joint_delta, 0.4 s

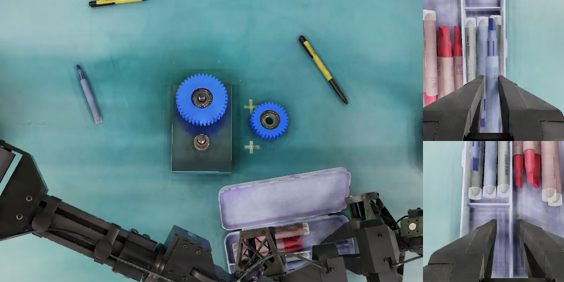R joints 49 4 63 62 -28 -29, -173 -204 16, -13 67 -73, 98 19 -1, 16. L joints -25 45 -33 15 57 -39, -212 -115 55, 6 -40 -91, -99 -15 0, 10. Camera -160 5 804, 21 -2 -98, 0 -100 2

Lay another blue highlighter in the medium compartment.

R496503502500503504499 L500508516506482490490
